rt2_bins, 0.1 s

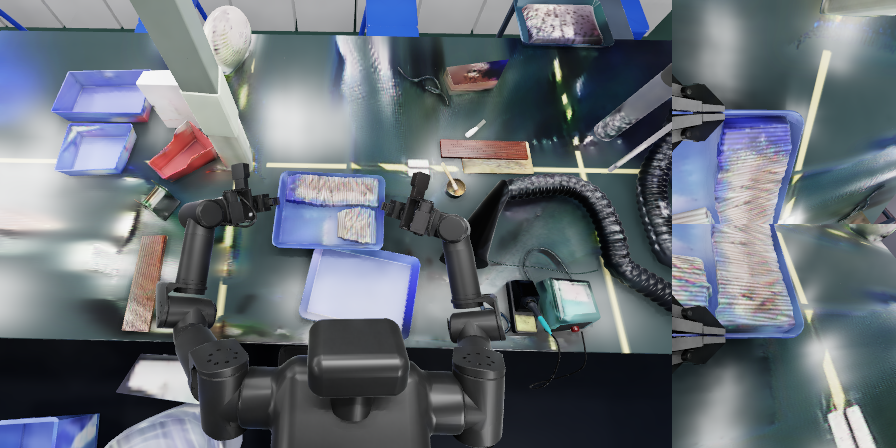R 547 -128 92, 48 40 -78, -4 -88 -47, 2. L 558 240 95, 45 -44 -78, -5 -88 47, 2. Camera 64 26 1211, 35 1 -94, 2 -100 0

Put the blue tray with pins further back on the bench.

0 132 130 128 128 128 128 255 131 130 128 128 128 130 255
